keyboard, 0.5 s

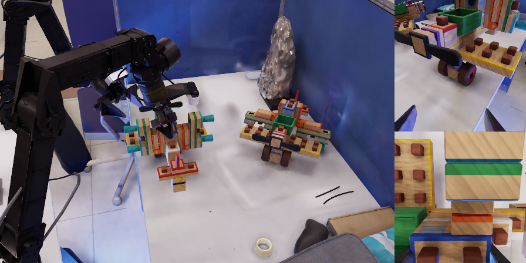R -74 578 736, 25 97 4, 23 -2 -97, 63. L -195 655 915, 72 19 -66, -68 0 -74, 66. Camera 740, 0 63 78, 100 0 0

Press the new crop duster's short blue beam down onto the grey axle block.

R> a1 f4 s1 x41
